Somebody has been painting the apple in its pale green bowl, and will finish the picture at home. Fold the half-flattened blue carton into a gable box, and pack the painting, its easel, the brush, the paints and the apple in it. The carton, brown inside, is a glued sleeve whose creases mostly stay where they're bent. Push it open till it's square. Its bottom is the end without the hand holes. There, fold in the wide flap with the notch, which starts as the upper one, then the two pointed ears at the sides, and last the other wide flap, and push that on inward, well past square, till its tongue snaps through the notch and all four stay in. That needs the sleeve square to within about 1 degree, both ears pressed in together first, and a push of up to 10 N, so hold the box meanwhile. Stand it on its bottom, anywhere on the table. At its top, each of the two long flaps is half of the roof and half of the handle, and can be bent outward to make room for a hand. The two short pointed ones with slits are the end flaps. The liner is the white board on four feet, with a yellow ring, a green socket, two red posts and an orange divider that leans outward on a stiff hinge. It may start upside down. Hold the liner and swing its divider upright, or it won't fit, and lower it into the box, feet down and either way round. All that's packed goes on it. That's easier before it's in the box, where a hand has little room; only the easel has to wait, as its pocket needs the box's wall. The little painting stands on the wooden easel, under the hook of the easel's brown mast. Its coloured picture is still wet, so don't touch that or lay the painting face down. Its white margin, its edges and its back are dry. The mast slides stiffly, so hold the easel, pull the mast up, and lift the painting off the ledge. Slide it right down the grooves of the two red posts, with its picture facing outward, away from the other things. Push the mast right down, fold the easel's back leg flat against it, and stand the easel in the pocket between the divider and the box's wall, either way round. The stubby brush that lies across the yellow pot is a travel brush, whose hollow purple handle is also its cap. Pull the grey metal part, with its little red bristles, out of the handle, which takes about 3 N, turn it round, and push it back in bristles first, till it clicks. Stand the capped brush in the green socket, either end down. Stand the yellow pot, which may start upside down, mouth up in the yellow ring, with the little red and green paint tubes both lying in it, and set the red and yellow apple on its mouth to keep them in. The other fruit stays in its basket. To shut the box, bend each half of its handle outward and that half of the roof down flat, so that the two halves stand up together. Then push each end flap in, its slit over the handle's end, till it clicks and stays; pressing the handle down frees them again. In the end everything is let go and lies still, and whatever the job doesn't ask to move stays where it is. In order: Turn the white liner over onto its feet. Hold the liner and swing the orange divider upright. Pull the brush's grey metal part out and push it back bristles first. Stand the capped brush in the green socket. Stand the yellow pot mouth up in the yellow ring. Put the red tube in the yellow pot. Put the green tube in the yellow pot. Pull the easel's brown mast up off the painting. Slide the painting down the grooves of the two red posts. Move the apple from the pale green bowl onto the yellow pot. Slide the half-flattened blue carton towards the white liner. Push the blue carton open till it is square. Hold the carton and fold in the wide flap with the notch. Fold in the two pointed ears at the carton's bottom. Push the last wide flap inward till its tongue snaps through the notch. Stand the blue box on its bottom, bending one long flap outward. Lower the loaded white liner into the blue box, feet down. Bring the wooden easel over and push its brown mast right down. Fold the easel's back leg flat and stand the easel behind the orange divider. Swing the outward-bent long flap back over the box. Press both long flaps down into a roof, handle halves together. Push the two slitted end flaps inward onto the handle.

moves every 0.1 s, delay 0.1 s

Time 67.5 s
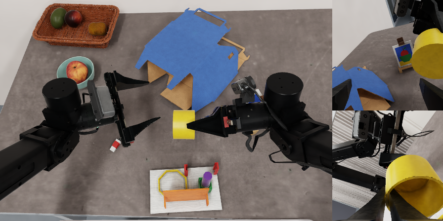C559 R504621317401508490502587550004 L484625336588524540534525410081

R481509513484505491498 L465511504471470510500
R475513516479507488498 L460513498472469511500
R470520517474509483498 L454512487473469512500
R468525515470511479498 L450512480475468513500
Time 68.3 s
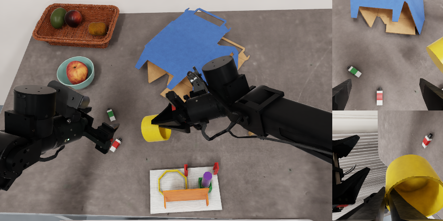C559 R483634323413549493549587492004 L453631326535574558587498450081

R492539478478512461498 L486499491496493504500
R499538473481511459498 L494497497499497502500
R509532468486510457498 L499496501
R518528466489509456498 L499495503
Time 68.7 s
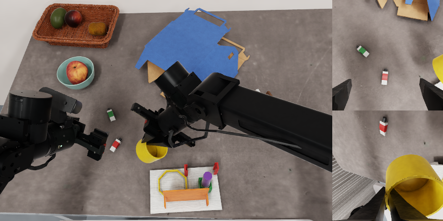C559 R480645314444582487581551469004 L450632323529578556590499456081

R525519469494507459498 L499495503
R527513472497505462498 L500495503
R526508480499504470498 L500497502
R523506484500503476498 L500498501
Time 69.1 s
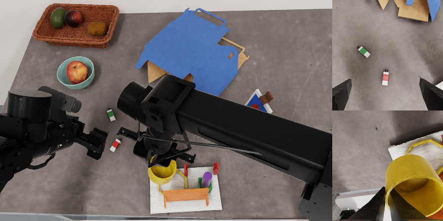C559 R485647303482597485593512465004 L450631323528578556590499456081

R517504492500503485498 L500498501
R511504497501502491498 L500498501
R507504500501502495498
R506504500501502496498
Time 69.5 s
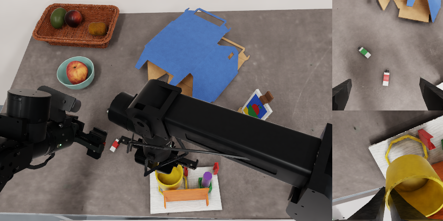C559 R488647301491598485593503463004 L450631323528577557590500456081

R505504500500501496498
R505503500500501496498
R504503499500501497498
R503502499
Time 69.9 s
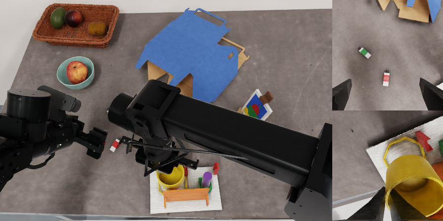C559 R489648301493599485593501462004 L450631323528577557590500456081

hold
hold
hold
R500511500499500501498
R499521500
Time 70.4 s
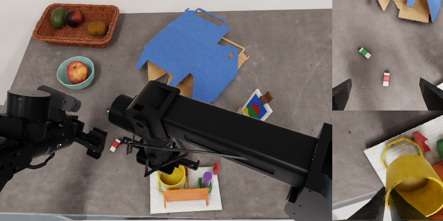C559 R490650301494599485593499462004 L450631323528577557590500456081

R497517500499500503498
R496514501500500503498
R497514501
R497513501
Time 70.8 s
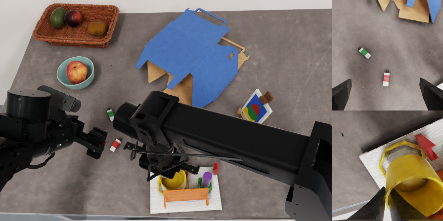C559 R490657301494599485592500462004 L450631323528577557590500456081

R497511501
R498508501
R499507501
R499508500
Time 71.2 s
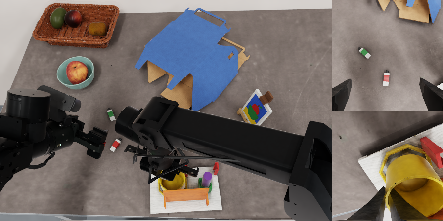C559 R489660301493599485592501462004 L450631323528577557590500456081

R499507500
R498507501
R498507501
R499507500
